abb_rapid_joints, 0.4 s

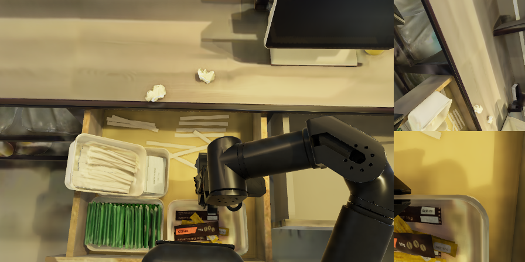R joints 72 -160 -62 -122 78 -54 -2, 257 -34 -90, -16 14 -98, -99 -5 16, 4. L joints 51 55 97 -123 33 66 -83, 265 532 198, 70 -40 -59, -50 -86 -2, 105. Camera 143 -10 904, 31 1 -95, 2 -100 0
T_ROB_R: MoveAbsJ [72.4,-159.7,-61.7,-122.4,77.8,-53.6,-2.3], vmax, fine, tool0;
T_ROB_R: g_MoveTo 4.5;
T_ROB_L: MoveAbsJ [51.4,54.8,96.9,-122.7,33.4,66.1,-83.2], vmax, fine, tool0;
T_ROB_L: g_MoveTo 104.6;

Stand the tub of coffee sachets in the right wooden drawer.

T_ROB_R: MoveAbsJ [58.1,-154.9,-69.7,-123.8,71.8,-61.4,-12.6], vmax, fine, tool0;
T_ROB_R: g_MoveTo 0.0;
